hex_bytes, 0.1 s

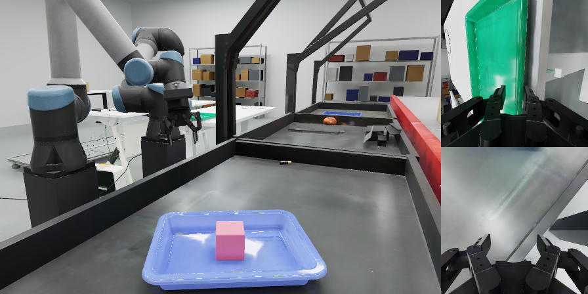R -124 209 968, 15 94 -31, -97 8 -23, 70. L -264 253 2027, 36 64 68, -30 77 -57, 28. Camera 370, 0 23 97, 100 0 0

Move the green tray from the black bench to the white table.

8008008008008008002E380281F7C9800800800ABB
